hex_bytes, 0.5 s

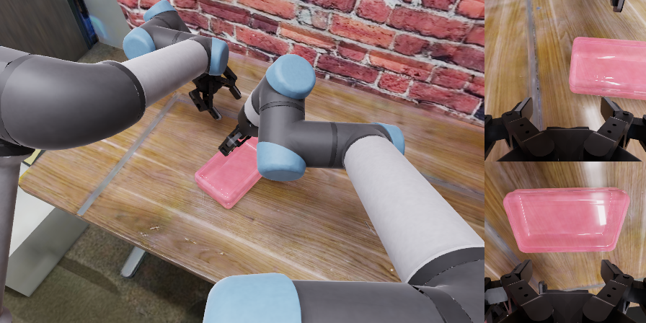R -9 642 507, -31 91 27, -66 0 -75, 85. L -37 695 663, 58 72 -39, -56 0 -83, 84. Camera 793, 0 82 57, 100 0 0

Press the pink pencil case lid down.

done
